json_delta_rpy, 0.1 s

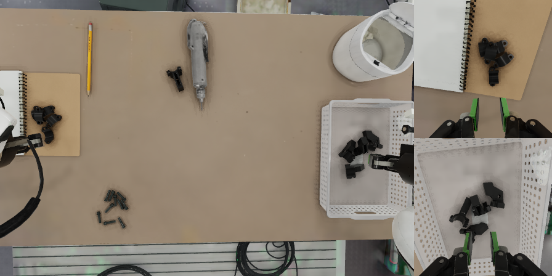R 469 -457 96, 0 0 -100, -9 -100 0, 29. L 512 357 89, 0 -1 -100, 20 -98 1, 31. Camera 557 -4 803, -5 -6 -100, 0 -100 6

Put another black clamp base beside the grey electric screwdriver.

{"right": {"position": {"x": -3.5, "y": 0.4, "z": 0.0}, "rotation": {"roll": 0.0, "pitch": 0.1, "yaw": -9.4}, "grip": 0.36}, "left": {"grip": 0.38}}
